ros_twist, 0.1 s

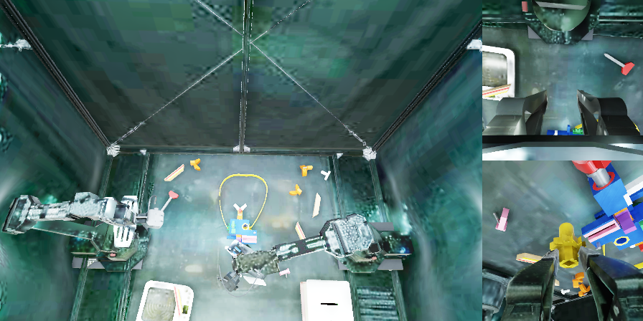R -62 -48 143, 23 -22 -95, 66 75 -1, 18. L 2 337 277, 1 -8 -100, 100 2 1, 33. Camera -226 20 1231, 44 -2 -90, 1 -100 2

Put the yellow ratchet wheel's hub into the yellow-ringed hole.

right_twist: {linear: {x: 0.138, y: 0.045, z: 0.032}, angular: {x: 0.00, y: 0.00, z: 0.00}}
right_gripper: {position: 0.000}
left_twist: {linear: {x: 0.000, y: 0.000, z: 0.000}, angular: {x: 0.00, y: 0.00, z: 0.00}}
left_gripper: {position: 0.034}
